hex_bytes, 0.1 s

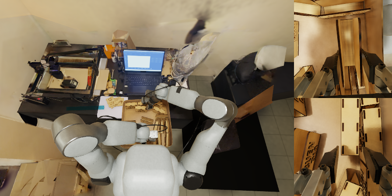R 10 1040 363, -31 95 1, 5 0 100, 39. L -1 1017 110, 4 100 0, -4 1 -100, 29. Camera 1158, 2 92 39, 100 -2 0

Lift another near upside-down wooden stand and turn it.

7F88008118008008009BD801801817800800800D0A
